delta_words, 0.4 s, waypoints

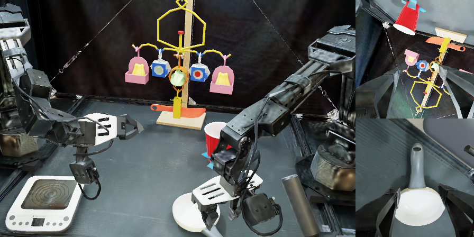R 112 536 532, -1 100 2, -88 0 -48, 54. L -97 393 668, 64 44 63, -76 41 50, 54. Camera 618, 2 47 88, 100 -4 0

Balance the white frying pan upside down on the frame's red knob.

R left 1 down 31 tipaway 0 close 1 L right 0 tipaway 0 open 1
